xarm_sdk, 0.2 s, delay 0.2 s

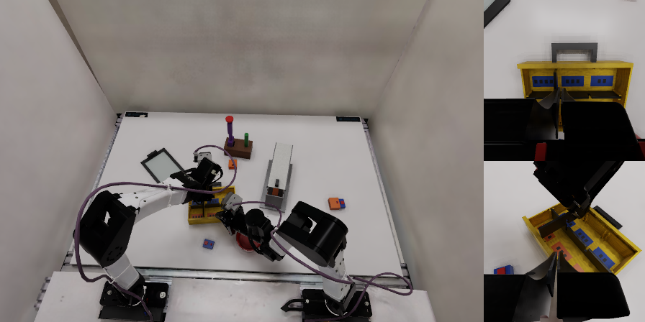R 255 69 59, 50 85 -19, 86 -50 0, 0. L 332 129 64, 56 8 -82, 11 -99 -2, 4. Camera -127 -36 968, 56 3 -83, 4 -100 -1
right.set_servo_cartesian([255.2, 69.2, 59.3, 178.9, -78.9, 60.7])
right.set_gripper_position(0)
left.set_servo_cartesian([331.8, 129.4, 64.4, -178.9, -34.7, 6.0])
left.set_gripper_position(36)

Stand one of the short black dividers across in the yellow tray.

right.set_servo_cartesian([252.9, 67.4, 52.6, 179.2, -77.3, 60.5])
left.set_servo_cartesian([332.0, 129.0, 60.8, -178.5, -34.3, 5.9])
left.set_gripper_position(0)
